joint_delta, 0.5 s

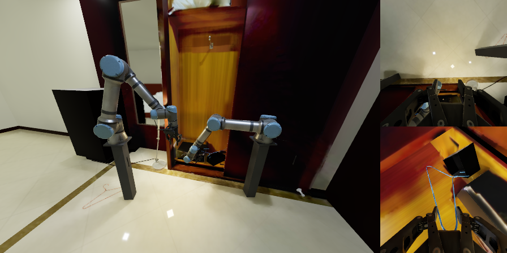R joints -202 2 59 -83 196 -79, 336 -140 355, 78 -61 -13, 25 51 -83, 52. L joints -171 -108 -125 -36 92 116, -51 155 657, 2 0 -100, 29 96 0, 57. Camera -949 52 1154, 94 -3 -35, -3 -100 1

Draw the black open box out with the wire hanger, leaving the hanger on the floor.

R506482418942507753461 L500500500500500500499
